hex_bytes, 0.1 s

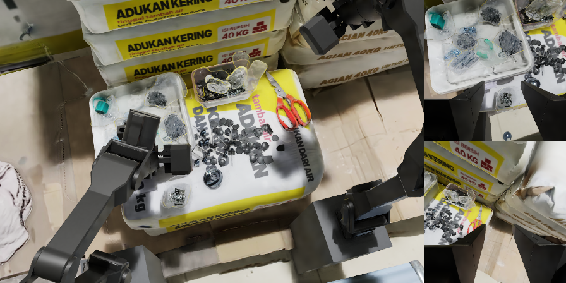R 232 646 508, -13 85 51, 78 -23 58, 39. L -127 869 302, 11 89 44, 99 -11 -1, 53. Camera 1025, 0 93 36, 100 0 0

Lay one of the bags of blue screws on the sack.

8008008008008008008808068048027FE7FA7FC64D
